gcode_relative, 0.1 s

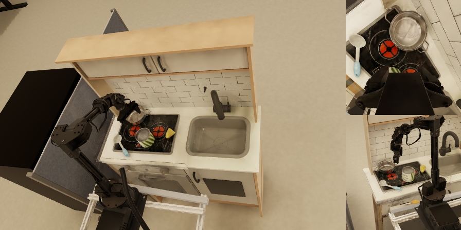R 315 60 114, 17 1 -99, 84 -52 14, 52. Camera -167 -511 916, 49 39 -78, 25 -92 -30

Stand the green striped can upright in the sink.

G91 G1 X-7.5 Y-3.6 Z-0.5 A-0.1 B0.9 C-0.6 S51.8
